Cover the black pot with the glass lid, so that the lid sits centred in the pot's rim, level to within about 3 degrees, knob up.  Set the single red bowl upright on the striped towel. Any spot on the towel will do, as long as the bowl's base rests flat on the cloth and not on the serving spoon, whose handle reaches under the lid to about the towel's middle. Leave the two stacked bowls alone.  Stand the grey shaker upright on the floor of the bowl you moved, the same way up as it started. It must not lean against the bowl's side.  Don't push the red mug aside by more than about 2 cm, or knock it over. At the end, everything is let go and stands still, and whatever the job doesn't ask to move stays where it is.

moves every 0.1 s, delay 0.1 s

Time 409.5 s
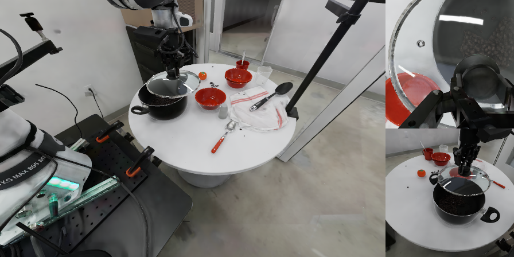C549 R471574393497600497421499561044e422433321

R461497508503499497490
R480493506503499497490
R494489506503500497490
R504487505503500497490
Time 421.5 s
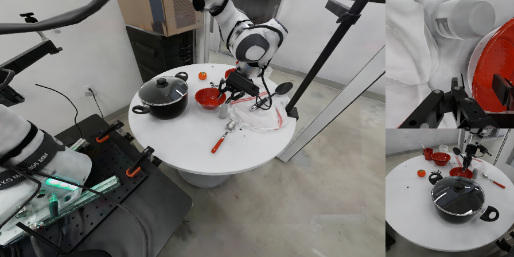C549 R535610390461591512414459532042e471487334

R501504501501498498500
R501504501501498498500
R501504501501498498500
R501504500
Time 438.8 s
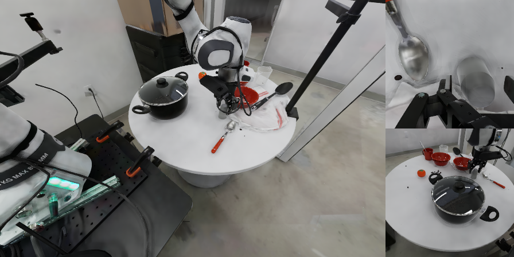C549 R534611372500600500448500586058e454466340

R501501500500500500460
R501501500500500500460
R501501500500500500460
R501501500500500500460
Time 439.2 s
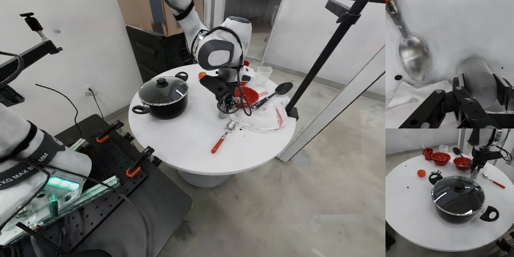C549 R534611372500600500448500586039e454466340

R501501500500500500460
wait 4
R500487501
R501473502500501500490
R503451503500503500490
R503432504500505501490
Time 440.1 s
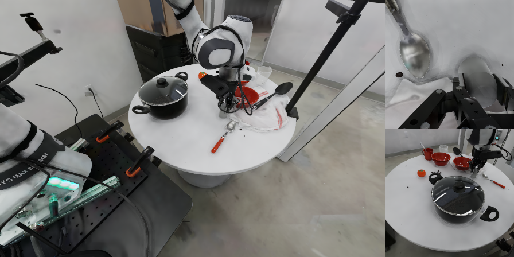C549 R536608372501600501448500586039e453464339

R506419509499507502490
R509415513498508502490
R522432524498509502490
R534453533497509502490
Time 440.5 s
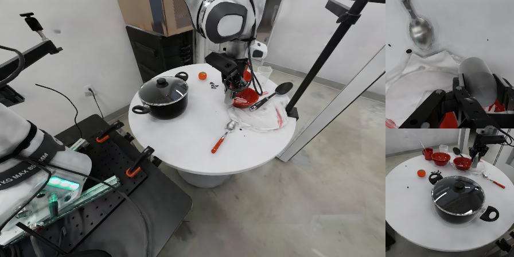C549 R541585378501600503453498588039e450459337

R544481539496509501490
R553502542495509501490
R552525537495508500490
R547539533495508500490
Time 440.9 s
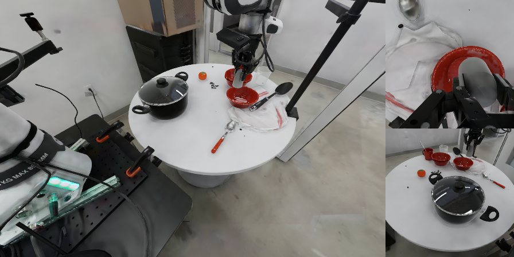C549 R553578390500600504459496591039e454465338

R534544523495506500490
R523543516496505501490
R513528510497503501490
R507513506498503501490
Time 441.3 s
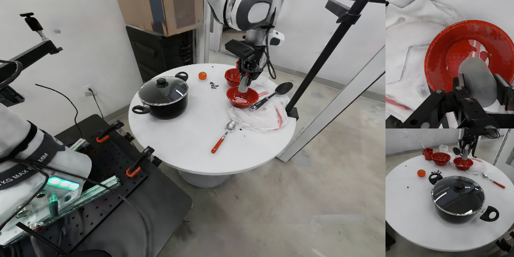C549 R561592395500600501462499592039e461480341

R504502504498503501490
R501496503498503501490
R500495502498503501490
R499496500498503501490
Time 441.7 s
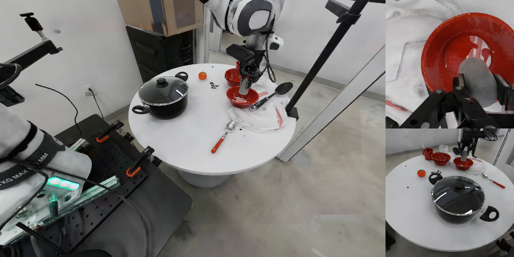C549 R562592396500600501462499593039e463484342

R499498499498502501490
R500500498
R501501497
R501501497
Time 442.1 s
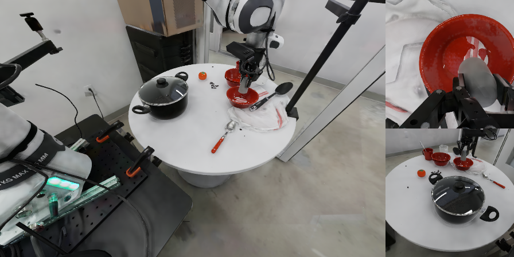C549 R562592396499600501464499593039e463484342

R501501498
hold
hold
hold
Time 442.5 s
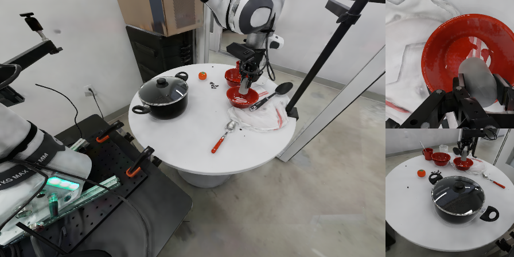C549 R562592396499600500464500593039e463485342

hold
R499509500
R500520500
R500529500
R501535502
R503533504
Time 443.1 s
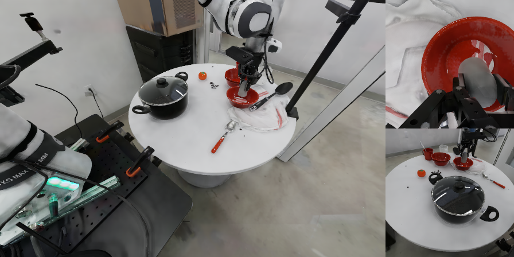C549 R561598394498600498464501593039e464488342

R504530505502501498490
R505523506503501498490
R505517506503501498490
R505512506503501498490
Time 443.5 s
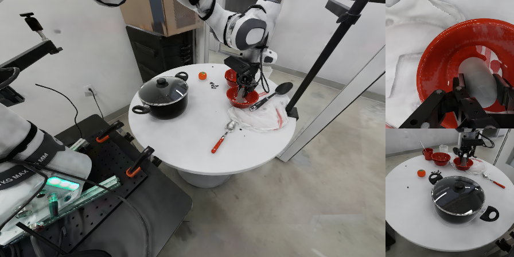C549 R561606394498600497464502593039e465493342

R505510507503500498490
R504507507503500498490
R504505506503500499490
R503503506503501499490
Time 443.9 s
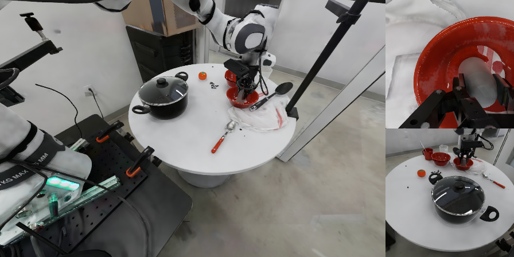C549 R561608394499600497464502593039e465495342

R503502505503501499490
R503501505503501499490
R502501505503500499490
R502501505
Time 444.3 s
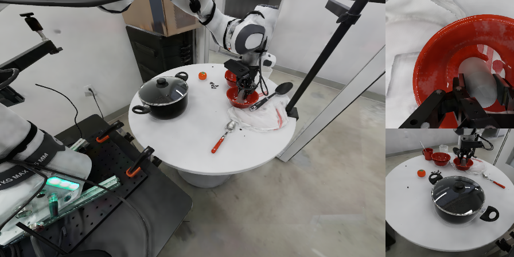C549 R562608395499600498464502593039e466495342

R501501504
R500501502
hold
hold
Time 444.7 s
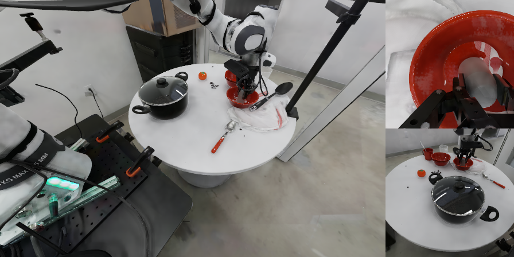C549 R562608396500600500465500593039e466495342

hold
R499500499500499500526
R499500499500499500527
R499500499500499500526
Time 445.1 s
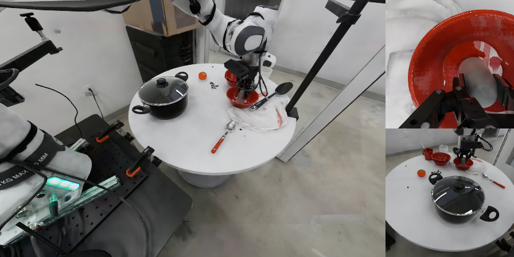C549 R562608396500600500465500594046e466495342

R499500499500500500520
R499500499500500500510
hold
hold
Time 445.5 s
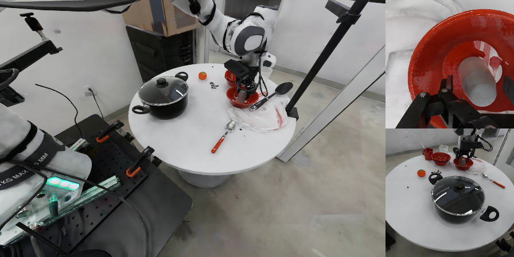C549 R562609396500600500464500593065e466495342

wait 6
R499486500
R499472500
R499452499500500500505
R497437497499500501505
R490428492498500502513
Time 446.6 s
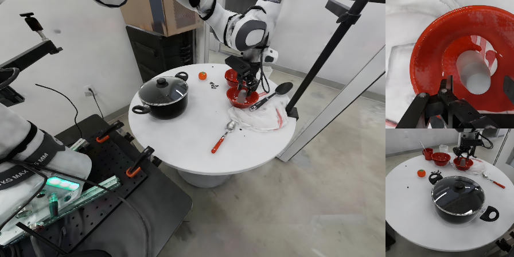C549 R564600397502600502464499593070e464489342

R484425486497500502510
R477433480497500502514
R471443475496499502507
R469456473496499502506
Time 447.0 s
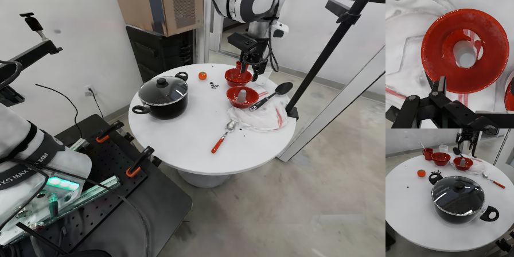C549 R562579396502600503465498594087e460476340

R469466474496499502500
R476479479496499502500
R484488484497500501500
R492494488497500501500
